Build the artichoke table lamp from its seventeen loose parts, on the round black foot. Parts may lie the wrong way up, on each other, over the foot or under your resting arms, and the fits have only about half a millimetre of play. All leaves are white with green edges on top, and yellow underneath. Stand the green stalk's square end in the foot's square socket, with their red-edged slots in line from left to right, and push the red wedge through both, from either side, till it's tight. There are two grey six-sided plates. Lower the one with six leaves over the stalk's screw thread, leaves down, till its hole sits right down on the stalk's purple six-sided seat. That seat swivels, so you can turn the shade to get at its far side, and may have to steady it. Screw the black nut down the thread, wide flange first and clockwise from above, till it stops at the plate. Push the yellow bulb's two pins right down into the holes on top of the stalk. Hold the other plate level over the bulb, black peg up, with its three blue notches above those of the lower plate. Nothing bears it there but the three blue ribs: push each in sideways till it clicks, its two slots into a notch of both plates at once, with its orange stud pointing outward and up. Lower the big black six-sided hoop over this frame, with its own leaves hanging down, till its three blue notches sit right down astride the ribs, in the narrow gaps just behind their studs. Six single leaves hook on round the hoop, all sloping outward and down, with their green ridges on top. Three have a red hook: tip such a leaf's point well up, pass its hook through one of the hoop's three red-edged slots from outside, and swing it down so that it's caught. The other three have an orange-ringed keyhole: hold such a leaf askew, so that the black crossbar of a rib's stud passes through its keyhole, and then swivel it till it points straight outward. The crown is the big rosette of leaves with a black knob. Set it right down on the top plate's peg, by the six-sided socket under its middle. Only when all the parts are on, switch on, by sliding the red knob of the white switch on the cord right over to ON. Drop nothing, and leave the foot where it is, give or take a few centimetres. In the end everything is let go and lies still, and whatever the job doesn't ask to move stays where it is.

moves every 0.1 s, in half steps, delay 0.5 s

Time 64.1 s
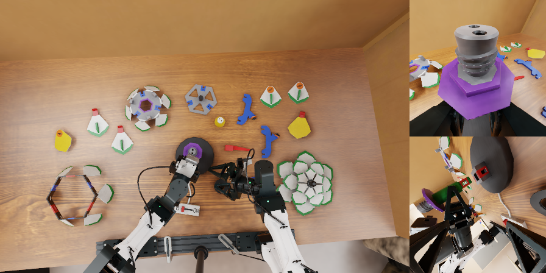C583 R512749244412543520525578442096 L495750268536538585592501461030

L510494501505498493490
L509496499
L509504499
L507504498
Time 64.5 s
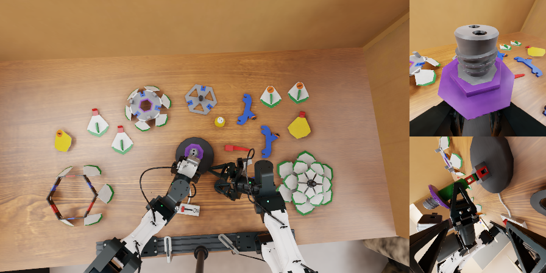C583 R512749244412543520525578442096 L496753268537538585592500461030

L508504496
L506504496
L506504496
L506504496
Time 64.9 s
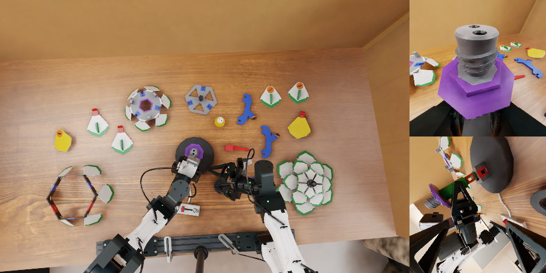C583 R512749244412543520525578442096 L496754268537535586592499461030

L506504496
L506504496
L506504496
L506504496
L506504496
L506504496
L506504496
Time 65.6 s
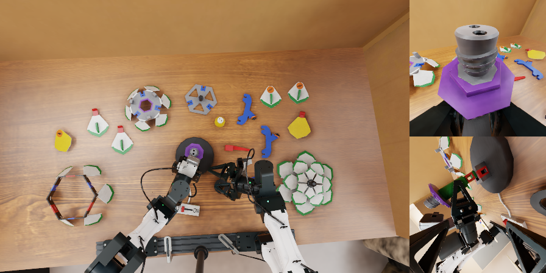C583 R512749244412543520525578442096 L496754269536534587592499462030

L506504496
L505504498
L506504496
L505502498
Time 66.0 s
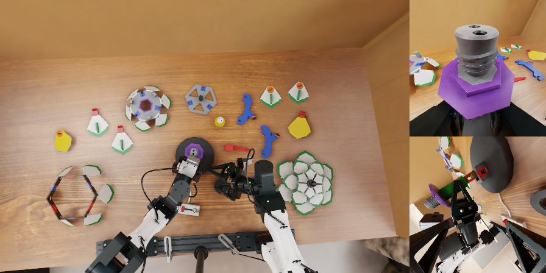C583 R512749244412543520525578442096 L496754269535534587593498463030

L505504498
L506504496
L506504496
L506504496
L503504497
L503504497
L505502498
L505504498
L505502498
L503504497
L506474506505502498490
L509446516511500491490
L511450517508502496490
L512456519504504499490
L513460511505504498490
L511462504508504496490
L511466500508504496490
L510468497508506496490
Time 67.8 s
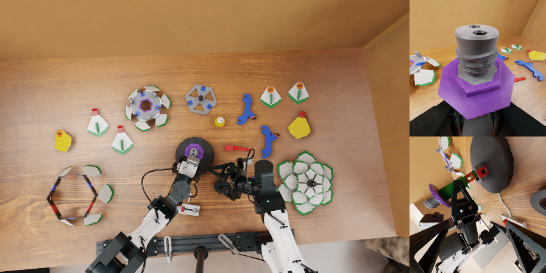C583 R512749244412543520525578442096 L496754269535534587593498463030

L508470496508504496490
L503470497508504496490
L502472494508504496490
L500472494508504496490
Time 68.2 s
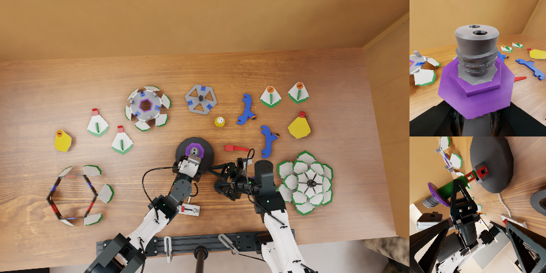C583 R512749244412543520525578442096 L496754269535536587593499463030

L498474495508502496490
L498474495507502498490
L499474497507502498490
L499474497507502498490
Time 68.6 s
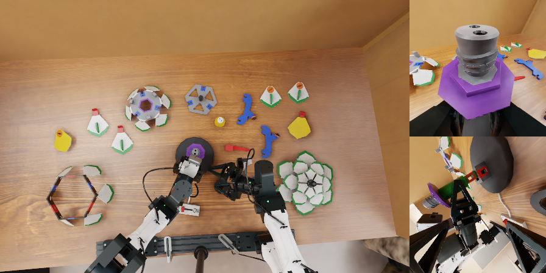C583 R512749244412543520525578442096 L497754268536536586593499462030

L498474499507502498490
L498474499507502498490
L498474499507502498490
L498474499507502498490
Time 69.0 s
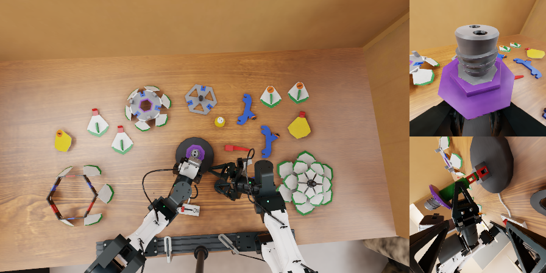C583 R512749244412543520525578442096 L497754267536535586592499462030

L497474501507502498490
L497474501507500498490
L499474502507502498490
L497474501507502498490
L499474502507502498490
L499474502507502498490
L497474501507502498490
L497474501507500498490
L499474502507500498490
L499474502507502498490
L497474501507500498490
L499474502507502498490
L499474502507502498490
L499474502507502498490
L499474502507500498490
L499474502507500498490
L499474502505500498490
L499474502505500498490
L499474502507500498490
L499474504507500498490
L499474504507500498490
L495472502503500499490
L490468503499500502490
L485440507501500504490
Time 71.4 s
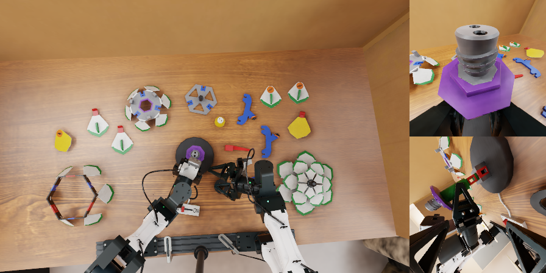C583 R512749244412543520525578442096 L497754267536536586592499461030

L482414515
L483398524509498499490
L488382534517498495490
L505398535520498490490
L512422532521498488490
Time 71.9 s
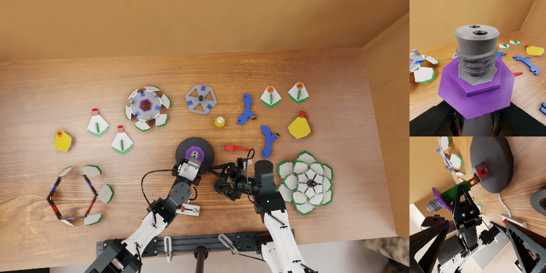C583 R512749244412543520525578442096 L496754264536541584592500460030

L512448527517498489490
L510458525514498490490
L510472520511498493490
L511478518510498495490
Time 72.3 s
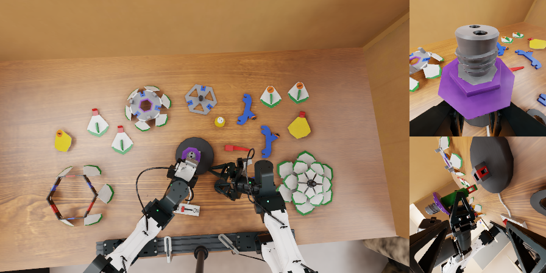C583 R512749244412543520525578442096 L493749264534546582592502460030

L509480516508496494490
L507484515508496494490
L506478515508496494490
L502476513508496494490
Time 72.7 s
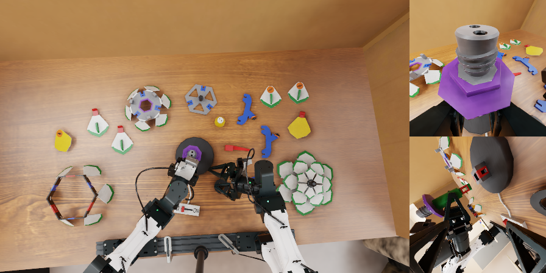C583 R512749244412543520525578442096 L494747265536542583592501460030

L498474512508496494490
L497474514508496496490
L498476512508496496490
L498476512508496496490
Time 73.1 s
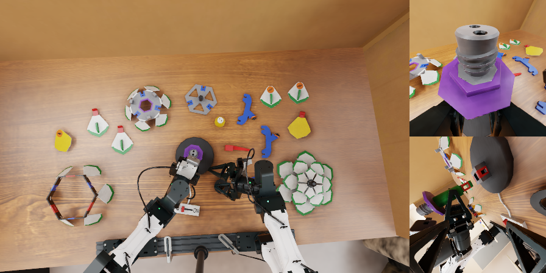C583 R512749244412543520525578442096 L495749266537542583591500460030

L498476512506496496490
L498478512506496496490
L498476512508496496490
L498476512508496496490
